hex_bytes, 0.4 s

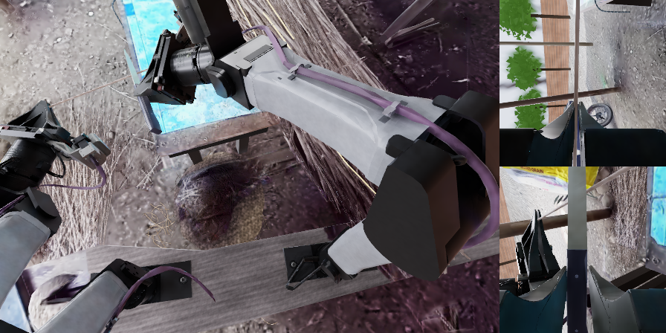R -172 383 267, -83 50 24, 53 84 8, 21. L -360 407 242, 14 15 98, 10 98 -17, 3. Camera 532, 6 95 31, 100 -6 0

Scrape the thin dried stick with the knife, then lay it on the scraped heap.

9D998C6698177FA7FFFFF8098078087F9816824FFF
